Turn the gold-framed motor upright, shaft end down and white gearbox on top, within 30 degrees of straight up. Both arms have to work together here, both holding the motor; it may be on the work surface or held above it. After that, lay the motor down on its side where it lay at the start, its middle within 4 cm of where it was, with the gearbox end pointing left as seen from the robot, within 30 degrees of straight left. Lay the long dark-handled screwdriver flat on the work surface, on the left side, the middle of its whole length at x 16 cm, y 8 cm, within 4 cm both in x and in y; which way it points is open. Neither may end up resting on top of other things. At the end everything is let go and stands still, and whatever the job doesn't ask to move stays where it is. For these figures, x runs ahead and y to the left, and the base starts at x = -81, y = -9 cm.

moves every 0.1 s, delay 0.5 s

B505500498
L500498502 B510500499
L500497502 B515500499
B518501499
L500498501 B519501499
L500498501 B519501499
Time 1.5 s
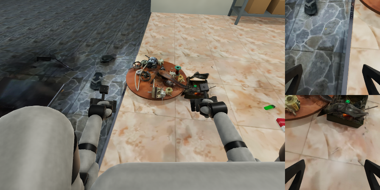C547 R583658383511567573598482501089e573604267 L444659382486566574598519502089e456604265

B519501500
B519501500
B519501499
B519502499
B519502499
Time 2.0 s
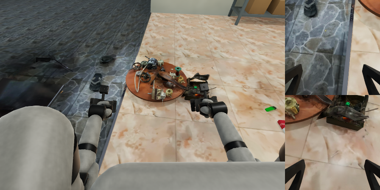C547 R584658384512567573598482501089e574604268 L445659383487566574598519501090e456605267

B519502499
B519502499
B519502500
B518502499
B518501499
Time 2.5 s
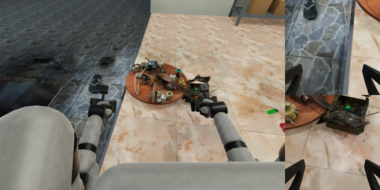C547 R583662382512567573598482501089e573608265 L444663381487566574598519501090e455608264

B518501500
B519501500
B519501499
B519502499
B519502499
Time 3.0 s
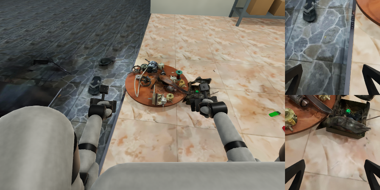C547 R584660384511567573598482502089e574607267 L445662382486566574598519502090e457607266

B519502499
B519502499
B519502499
B519502500
B519501500
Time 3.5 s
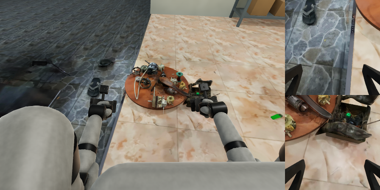C547 R585660380511567573598482502089e576606263 L446661378486566574598519502090e458607261

B519501499
B519501499
B519501499
B519502500
B519502500
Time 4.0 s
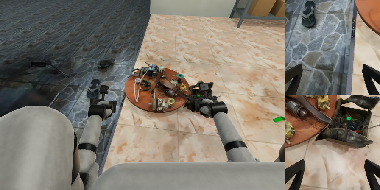C547 R584658385512567573598482501089e574605268 L445660384487566574598519501090e457605267

B519502499
B519502499
B519502499
B519502499
B519501499
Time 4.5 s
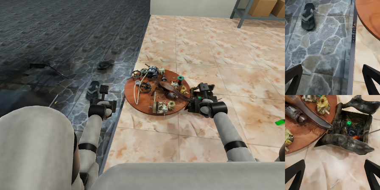C547 R583660383511567573598482502089e574606266 L444661381486566574598519502090e456606264

B519501500
B519501500
B519501499
B519502499
B518502499
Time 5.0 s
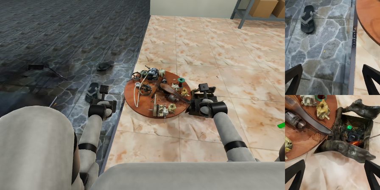C547 R584657386512567573598482501089e574604270 L445659386487566574598519501090e456604269

B518502499
B518502500
B519502500
B519502499
B519501499
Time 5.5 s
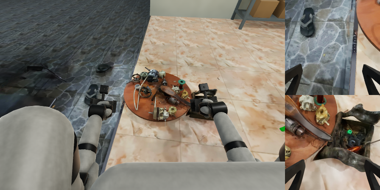C547 R585659382512567573598482501089e575605266 L446660381487566574598519501090e458605264

B519501499
B519501499
B519501499
B519502499
B519502500
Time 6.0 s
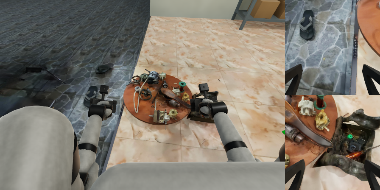C546 R580659384511567573598482502089e572605268 L441660381486566574598519503090e454605265

B519502500
B519502499
B519501499
B519501500
B519501499
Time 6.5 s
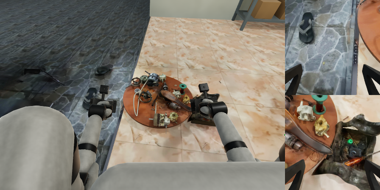C547 R582658384512567573598482500089e572604268 L443659384487566574598519501090e454605267

B519502499
B519502500
B519502500
B519502499
B519501499
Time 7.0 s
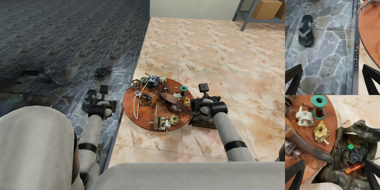C546 R586656384512567573598482500089e575602268 L447657384487566574598519500090e457603268

B519501499
B519501499
B519502499
B519502499
B519502499
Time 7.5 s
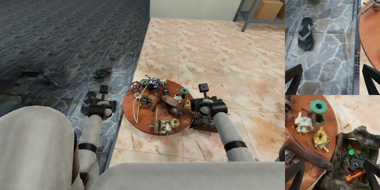C547 R588658384512567573598482501089e578604267 L449659383487566574598519501090e461604266

B518502500
B518501500
B518501499
B519501499
B519502499
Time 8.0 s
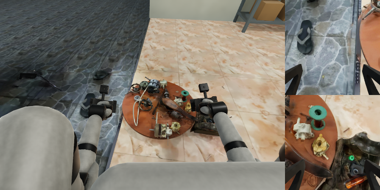C546 R580657384512567573598482501089e570603267 L441658383487566574598519501090e452603266

B519502499
B519502499
B519502500
B519501500
B519501499
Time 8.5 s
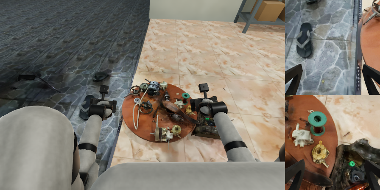C547 R585661382513567573598482499089e574607266 L446662383488566574598519500090e456607267

B519501499
B519502499
B519502499
B519502500
B519502500
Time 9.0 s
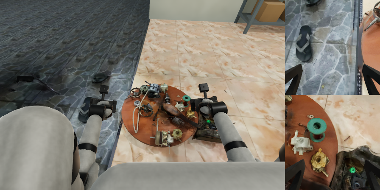C547 R585657384512567573598482501089e575603267 L446658383487566574598519501090e457603266

B519501499
B519501499
B519501499
B519501499
B514501500
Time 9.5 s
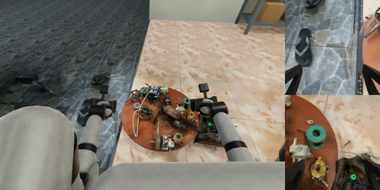C547 R583658386511567573598482502089e574604270 L444659384486566574598519502090e457605267

B509501500
hold
hold
hold
hold
